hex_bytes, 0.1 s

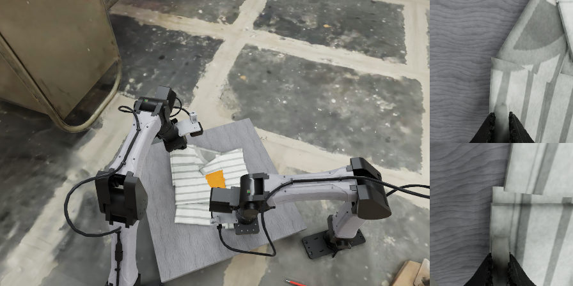R 86 839 256, 0 100 0, -7 0 100, 11. L -110 793 513, 31 94 12, 34 0 -94, 12. Camera 939, 0 83 55, 100 0 0

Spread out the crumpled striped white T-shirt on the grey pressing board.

8187C77FE7FC7FF7CBFFF7C37B47A18448017E4FFF
